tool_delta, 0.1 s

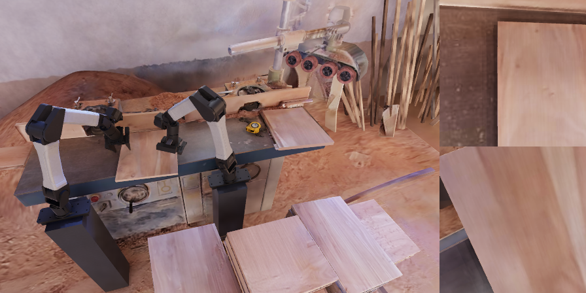R -237 906 925, -14 98 -12, -98 -12 18, 73. L -514 905 928, 4 92 40, 98 -11 15, 73. Camera 927, 0 69 72, 100 0 0

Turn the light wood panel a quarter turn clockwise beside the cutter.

R504506503506502499500 L494510500502498501501
